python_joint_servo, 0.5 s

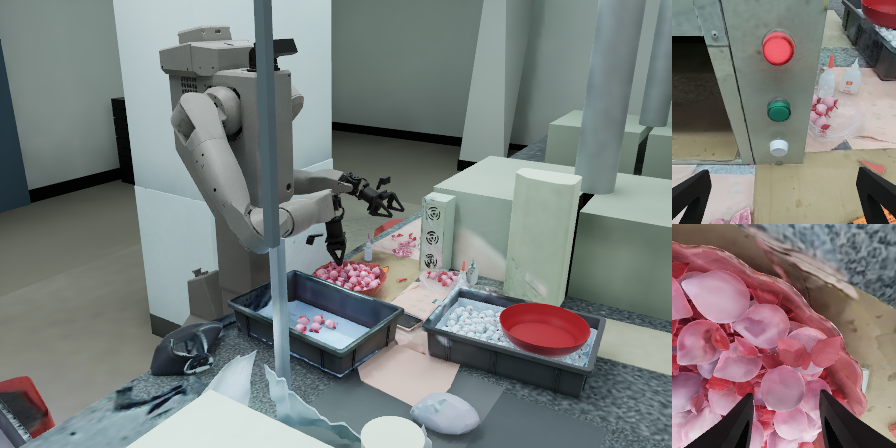R joints -50 -17 99 109 56 22 87, 301 123 78, 20 -3 -98, -48 87 -12, 41. L joints -40 5 26 -128 14 23 19, 375 391 197, 93 -2 -36, -2 -100 1, 89. Camera 1346 -1466 909, -52 78 -34, 83 55 0
right.servo_j([-0.869, -0.300, 1.733, 1.898, 0.985, 0.378, 1.519])
right.gripper.move(0.041)
left.servo_j([-0.690, 0.090, 0.452, -2.242, 0.240, 0.403, 0.328])
left.gripper.move(0.089)

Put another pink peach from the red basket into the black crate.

right.servo_j([-0.822, -0.305, 1.712, 1.880, 1.007, 0.407, 1.522])
right.gripper.move(0.042)
